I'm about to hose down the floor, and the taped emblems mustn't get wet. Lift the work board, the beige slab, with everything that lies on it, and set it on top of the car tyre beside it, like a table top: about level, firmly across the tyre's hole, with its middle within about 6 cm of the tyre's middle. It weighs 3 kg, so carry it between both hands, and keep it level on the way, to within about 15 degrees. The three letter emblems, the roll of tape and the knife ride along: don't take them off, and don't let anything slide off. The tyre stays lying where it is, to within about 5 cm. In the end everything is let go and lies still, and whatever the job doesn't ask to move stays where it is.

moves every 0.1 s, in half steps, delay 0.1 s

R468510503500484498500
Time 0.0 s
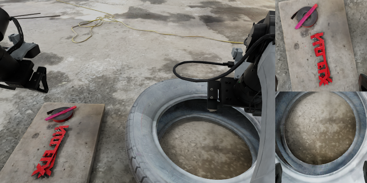C537 R558584341506589545599501484098 L423585365509589544598500481098

R434520506499466496500
R397528506501446494500
R382524504506436490500
R369526498510428490484
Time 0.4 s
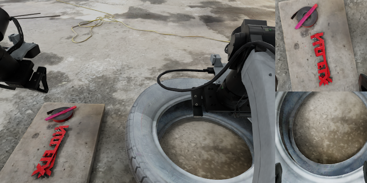C537 R544589342496590544600500509098 L423585365509589544598500481098

R360532496512422489484
R350540490512418489475
R345546485512414489482
R343554475514414489473
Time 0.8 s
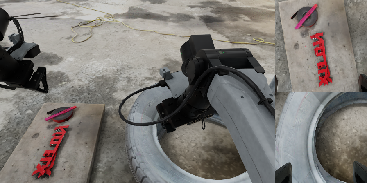C537 R519597342480588543585494552065 L423585365509589544598500481098

R344560469516416490481
R352574461516422490471
R361582457516426488480
R375598454512436489473
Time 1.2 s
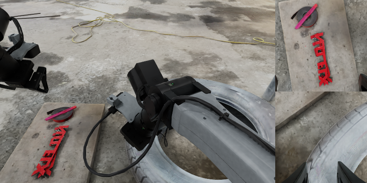C537 R492609338463585538552485584027 L423585365509589544598500481098

R386612458510442488481
R409628459507454486488
R421632460506462489500
R442630462502472491500
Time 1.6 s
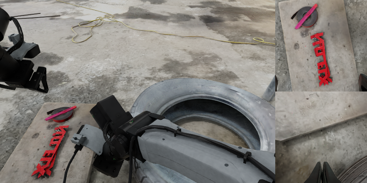C537 R475626332456584531528480594003 L423585365509589544598500481098

R455626465500480492500
R473616469497488495500
R482606473495492497500
R492566481
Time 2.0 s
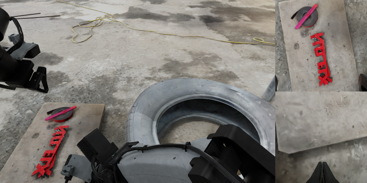C537 R467649328454585527516479596001 L423585365509589544598500481098

R497532486
R494504493
R493500495
R493500495
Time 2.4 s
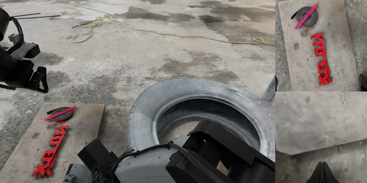C537 R467653326455586525515480597001 L423585365509589544598500481098

R497502497
hold
hold
hold
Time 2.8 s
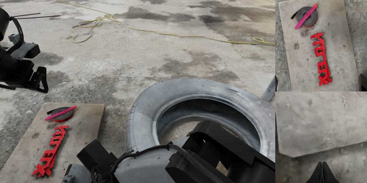C537 R467653326455586525515480597001 L423585365509589544598500481098

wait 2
R498514500
R496526501500502498500
R496532501
R492528500
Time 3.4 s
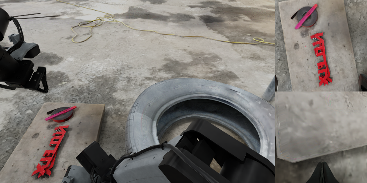C537 R466656326455586525515480597001 L423585365509589544598500481098

R477502509503502503500
R464482514506502507500
R453458519507498515500
R439440522509496521500
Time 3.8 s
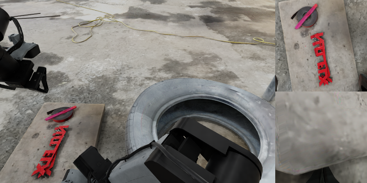C537 R464659326456586525516480597001 L423585365509589544598500481098

R424418525511494530500
R406396529513490538500
R392382530516488544500
R378368531517486549500
R370360533518486551500
R362352533518484555500
R364354532518484553500
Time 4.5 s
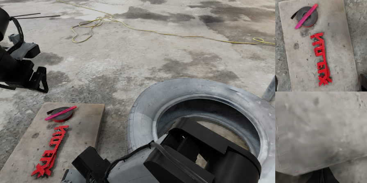C537 R463658326455586526516479597001 L423585365509589544598500481098

R372358533518486553500
R382364530515486550500
R386368529515488550500
R386368529515488550500
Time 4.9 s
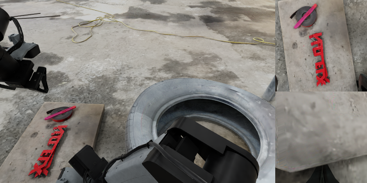C537 R461657326453585526515479597001 L423585365509589544598500481098

R386368529515488550500
R386368529515486548500
R386368529517486548500
R383368526514486546500
R380370523512486544500
R369370521512488544500
R361370521514488546500
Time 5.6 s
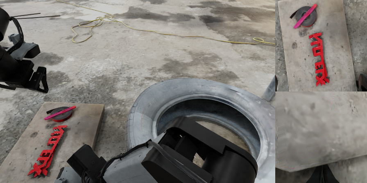C537 R460656326454585526515479597001 L423585365509589544598500481098

R350372517514490546500
R346374516512490546500
R341376513512492546500
R339378513510494547500
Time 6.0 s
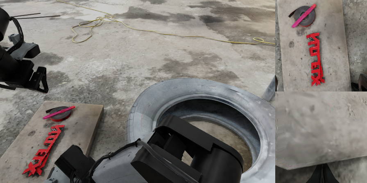C537 R454655326455585527515478596001 L423585365509589544598500481098

R341380511510494547500
R341380513510494545505
R351382513510496545505
R359382513510496543500
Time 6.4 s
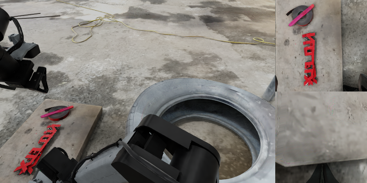C537 R446656324455585527516478596002 L423585365509589544598500481098

R500500500500500500500
R500500500500500500500
R515496503
R502482508
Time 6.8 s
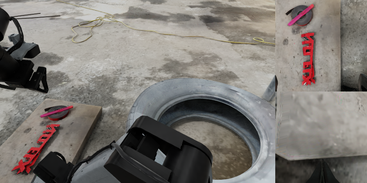C537 R444657323456585527516478596002 L423585365509589544598500481098

R501482506
R497480507501498506500
R497478507501498506500
R497478507501498506500
R509470533503500503500 L480518521492490493500
R523462558504504499500 L462534543487478489500
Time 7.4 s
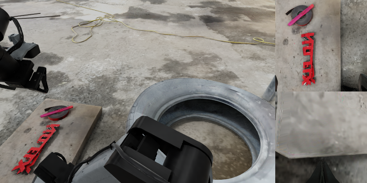C537 R445657324455585527516478596002 L422586365509589544598499482098

R536456586505508495500 L443554566479468478491
R531448602507508494500 L433560578479462472491
R520440616508506498500 L423562587484458465474
R519444623508504498500 L420562590487456462478
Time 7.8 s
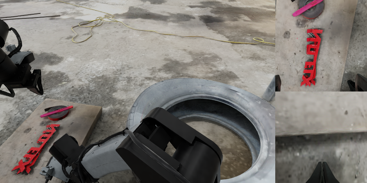C537 R453652338463588531522476595002 L410599375511595530599487503078

R518458629505502497500 L416570592490454455467
R520478629503500495500 L415576595492454453477
R518494629501496494500 L412582593497454449465
R516496630501494496500 L412584591501454449475
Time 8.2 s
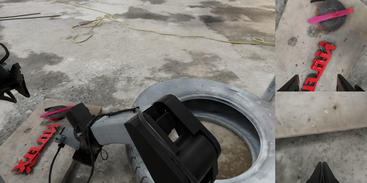C537 R458646360466587535527473593002 L394616389525594524590468531033

R511494631502492500500 L419586586502456446474
R510496627503490503500 L424588584504460446485
R506500620505488505500 L442590579507464447495
R504502612505486505500 L452590572509468449500
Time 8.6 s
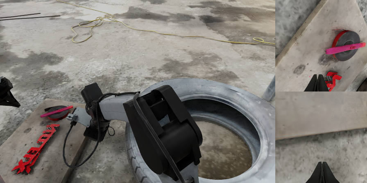C537 R461645379465586537527471592002 L381632399540588528572452550003

R501504596505486505500 L473580561508472451500
R497504587507486505500 L484572555508476455500
R496506554503488503500 L495536540508484470500
R495508526500490502500 L498506527508490482500
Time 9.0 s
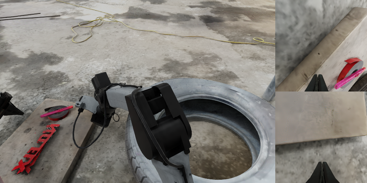C537 R461644397461583540523467591002 L377651406555576533549438561002

R496508509498492500500 L495484522510494492500
R495508507 L494480518511496493500
R497508507 L493484516509498496500
R498510509 L493488514507498496500
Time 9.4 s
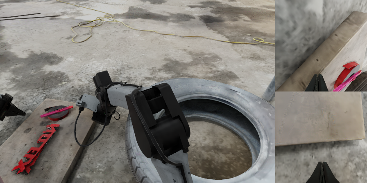C537 R461644397460583539521467592002 L377650408556575536547436560002

R499508506 L495494507505498497500
R501506504 L498504502
L500506498
L502508498
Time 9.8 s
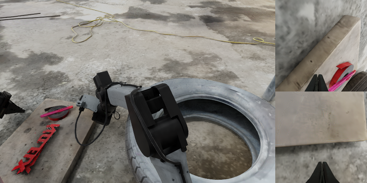C537 R461645397460583538520468593002 L376648409557573539546433558002

L502506498
hold
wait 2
R501524496497502497500 L502520498
R500546492497504495500 L501538496496500501500
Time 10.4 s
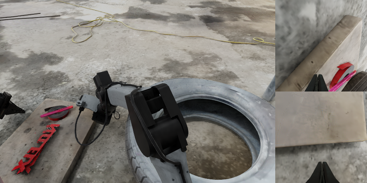C537 R461645398460583538520468593002 L376649410557572539545433558002

R498556492497504495500 L505542493
R498558492497504495500 L505544493
R501562487494504493500 L508546490494500499500
R501562487494506493500 L510548490492500500500
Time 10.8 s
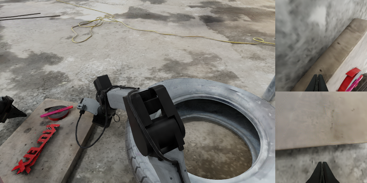C537 R460651399460584537520468593002 L376655409557572539546433558002

R499562486494504493500 L510546490492502502500
R497562484495504495500 L512548491492502502500
R496548482497504495500 L510536492494502501500
R498536480497504495500 L508524492494502501500
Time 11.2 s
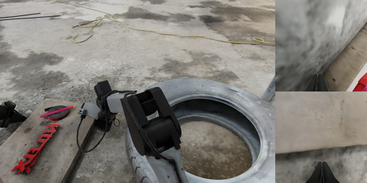C537 R460658399461585536521470593002 L377661408557572539545433559002

R496522482 L507516494494502501500
R494518483 L507516494495502503500
R494518483 L505516495495502503500
R494518483 L505516493495502503500
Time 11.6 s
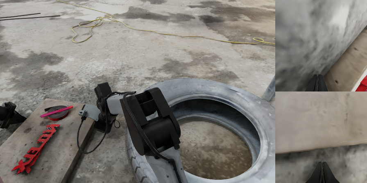C537 R460659399462585537521470593002 L377661408557572539545433559002

R497516484 L502516491493500504505
R501514485 L502516491493500504505
R503514485 L505514493493502504500
R503514485 L505514493493502504500
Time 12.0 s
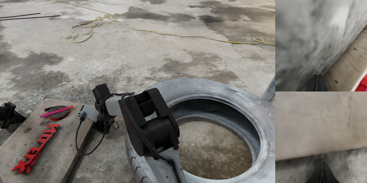C537 R460659399463584538522468592002 L377661408558572539544432559002

R503514485495498497500 L505514493493502504500
R499498496498500500500 L500498500499502504500
R497480507503502503500 L495480507503500505500
R497482507 L495482505
R497482507 L495484505
R497482507 L495484505
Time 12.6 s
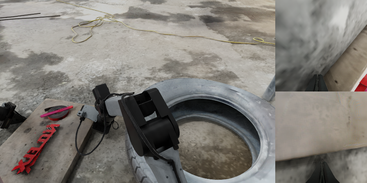C537 R460659399463584538523468592002 L377661408558571539544432559002

R497482507 L495484505
R497482507 L495484505
R497482507 L495484505503500505500
R497482507 L495484505
R497482505 L495484503
R497482505 L495484503
R497484507 L497486503
R490484502502498502500 L512486510502504502500
R483484498504496501500 L528486514502508500500
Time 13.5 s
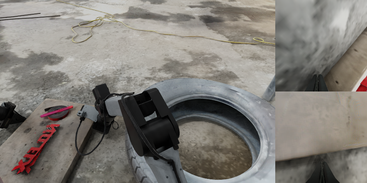C537 R460659399463584538523468592002 L376661408556573539545434560002

R476484493504494501500 L541486520504510499500
R473484490502494502500 L548486524504512499500
R474480492505494503500 L545484519505510497500
R477476497505494503500 L536482516505508495500
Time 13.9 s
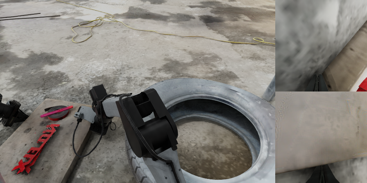C537 R456659396462585537521468593002 L380661410556575536549435558002

R484478500505496503500 L536482515507508492500
R489476505505496503500 L536482515506506490500
R491476504505498503500 L536482515506506490500
R491476504505498503500 L536482513506506490500
R491476504503498503500 L536482513506506490500
R491478504503498503500 L536482513506506490500
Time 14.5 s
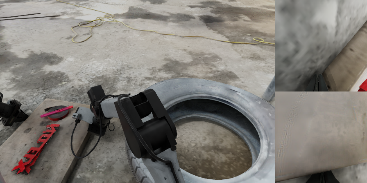C537 R455659396462585537520468593002 L380661410555575536550436558002

R491478504505498503500 L534482513506506490500
R491480504505498503500 L534482513506506490500
R491480504505498503500 L532482513506506490500
R491480504505498503500 L532482515508506490500
R491480504503498503500 L532482515508506490500
R491480504 L532482515508506490500
R491482504503498503500 L532482515508506490500
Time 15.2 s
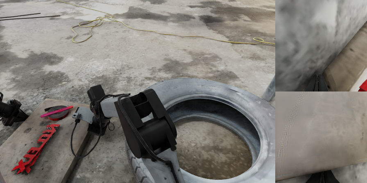C537 R456659396462585537520468593002 L380661410555576536551436558002

R493484504503498503500 L532482515508506490500
R492488502 L532482515508506490500
R492488502 L532482515508506490500
R492488502 L532482515508506490500
R453480484501486514500 L554484511505504476500
R416474463499474523500 L577484505502502463500
R380446449501464533500 L605476510502504452500
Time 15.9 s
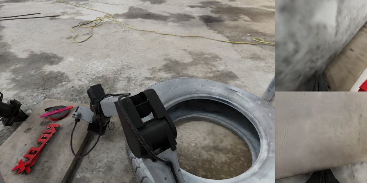C537 R456658396462585537520468593002 L380661410555575536550436558002

R346416436504454544500 L632468512502508444500
R314388418504442554500 L659460514502514436500
R283360399506432566500 L684452515505518429500
R275302409516430574500 L683408529518518424500
